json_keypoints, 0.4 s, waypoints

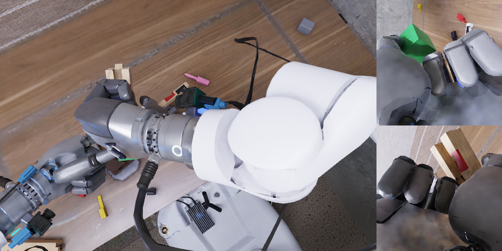R 557 25 372, 68 -21 -70, -42 -89 -15, 55, tips -27 -131 240, -25 -193 239, -4 -138 138, 19 -142 130, 32 -145 124. L 495 64 333, -42 -90 -13, 48 -10 -87, 39, tips -51 144 230, -49 190 231, -18 138 131, 4 142 127, 22 144 123. Camera 386 2 768, 18 -11 -98, -54 -84 0
{"right": {"points": [474.8, 49.9, 456.6, 572.5, 58.8, 377.9, 540.7, -8.5, 366.8], "thumb": [-27.1, -131.2, 239.6], "index": [-25.0, -193.1, 239.2], "middle": [-4.0, -138.1, 138.4], "ring": [18.7, -141.9, 130.0], "little": [32.5, -145.1, 123.9]}, "left": {"points": [546.3, 171.5, 348.9, 509.4, 61.3, 307.1, 481.3, 66.9, 358.4], "thumb": [-50.5, 143.5, 229.8], "index": [-48.8, 190.4, 230.9], "middle": [-18.4, 138.3, 130.6], "ring": [4.3, 141.9, 127.0], "little": [22.4, 144.5, 123.3]}}

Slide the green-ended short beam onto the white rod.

{"right": {"points": [467.2, 51.3, 464.1, 565.4, 61.4, 385.5, 532.5, -8.6, 374.2]}, "left": {"points": [546.6, 171.1, 350.2, 500.4, 63.0, 324.1, 490.7, 64.8, 341.4], "little": [22.3, 144.7, 123.1]}}
